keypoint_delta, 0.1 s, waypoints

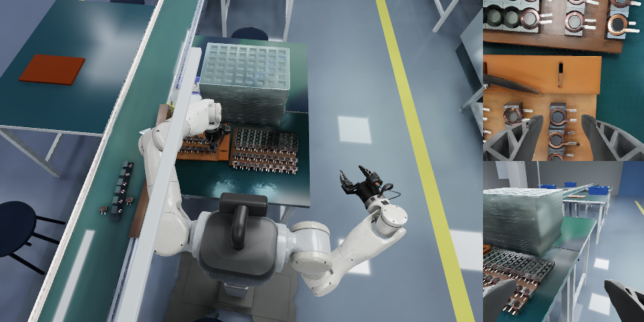R 450 984 511, -27 26 93, 96 1 28, 82. L -111 1147 742, 5 100 2, -2 2 -100, 37. Camera 1243, 1 87 49, 100 -2 0

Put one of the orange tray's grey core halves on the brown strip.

L515525515485498498489501489
